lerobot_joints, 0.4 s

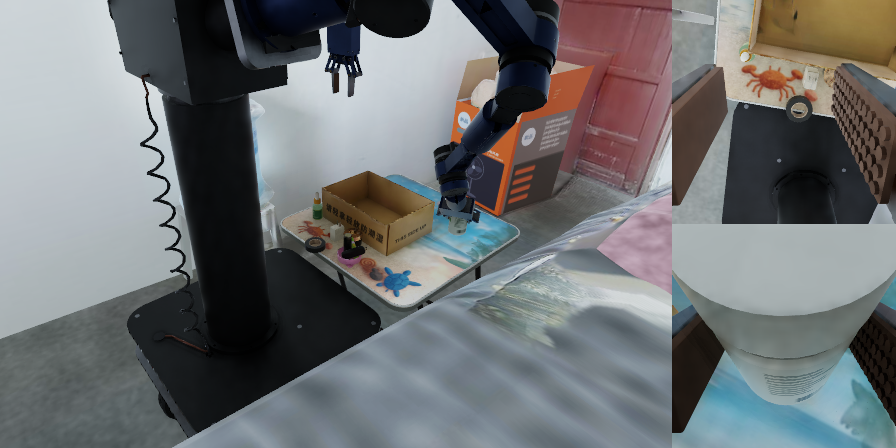R joints -41 79 -50 -21 20 112, 585 -175 98, 67 36 -65, 47 -88 -1, 50. L joints -6 61 -75 77 -79 110, 432 160 418, 0 0 -100, 19 -98 0, 44. Camera -423 -823 786, 55 65 -53, 76 -65 0
{"right_j1.pos": -40.8, "right_j2.pos": 79.1, "right_j3.pos": -50.3, "right_j4.pos": -20.6, "right_j5.pos": 19.7, "right_j6.pos": 112.2, "right_grip.pos": 67, "left_j1.pos": -6.1, "left_j2.pos": 60.7, "left_j3.pos": -74.5, "left_j4.pos": 76.8, "left_j5.pos": -79.4, "left_j6.pos": 110.1, "left_grip.pos": 59}

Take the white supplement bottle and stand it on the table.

{"right_j1.pos": -43.3, "right_j2.pos": 84.2, "right_j3.pos": -41.4, "right_j4.pos": -26.6, "right_j5.pos": 17.7, "right_j6.pos": 118.2, "right_grip.pos": 53, "left_j1.pos": -6.1, "left_j2.pos": 60.7, "left_j3.pos": -74.5, "left_j4.pos": 76.8, "left_j5.pos": -79.4, "left_j6.pos": 110.1, "left_grip.pos": 60}
